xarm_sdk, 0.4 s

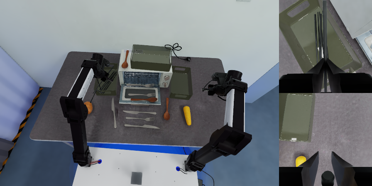R 390 -421 208, 49 0 -87, -2 -100 0, 24. L 505 252 142, 39 -7 -92, -46 -88 -13, 5. Camera -90 8 939, 52 0 -85, 4 -100 2
right.set_servo_cartesian([390.1, -420.9, 207.9, -179.8, -29.0, -1.0])
right.set_gripper_position(232)
left.set_servo_cartesian([504.7, 251.9, 142.1, -171.9, -21.9, -30.8])
left.set_gripper_position(52)

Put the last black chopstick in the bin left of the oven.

right.set_servo_cartesian([389.9, -420.8, 207.9, -179.7, -29.0, -1.1])
right.set_gripper_position(234)
left.set_servo_cartesian([559.2, 254.0, 114.2, -173.6, -20.2, -30.1])
left.set_gripper_position(0)
